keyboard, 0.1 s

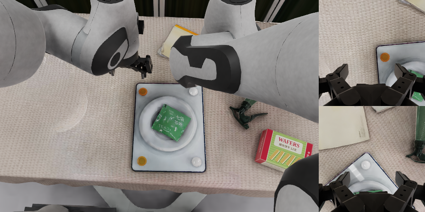R 138 700 364, 0 100 0, 77 0 -64, 85. L -94 710 379, -1 100 0, 99 1 -11, 85. Camera 825, 0 93 36, 100 0 0

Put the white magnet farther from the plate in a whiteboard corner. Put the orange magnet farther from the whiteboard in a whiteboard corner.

-
